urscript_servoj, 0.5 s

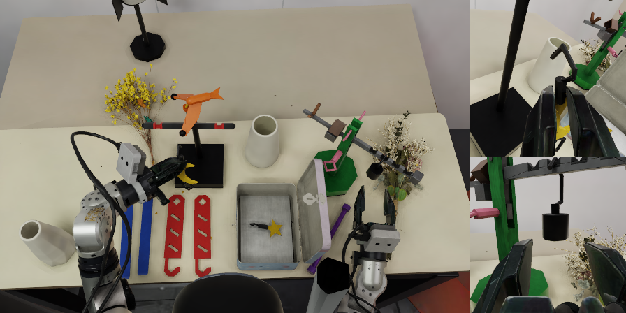R joints 1 -2 -29 -1 15 -24 21, 285 -292 110, 96 -16 25, -16 -99 -1, 42. L joints -38 28 18 -14 -30 68 -46, 344 89 168, 57 -81 -15, -74 -58 34, 8. Camera -9 -3 864, 46 -2 -89, -5 -100 -1
servoj([0.0199, -0.0328, -0.5032, -0.0169, 0.2544, -0.4197, 0.3719]) # right
rq_move(125) # right
servoj([-0.6566, 0.4923, 0.3202, -0.2421, -0.5200, 1.1917, -0.8087]) # left
rq_move(229) # left

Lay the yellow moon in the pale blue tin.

rq_move(126) # right
servoj([-0.8184, 0.4295, 0.0792, -0.0855, -0.5669, 1.3142, -0.9211]) # left
rq_move(255) # left
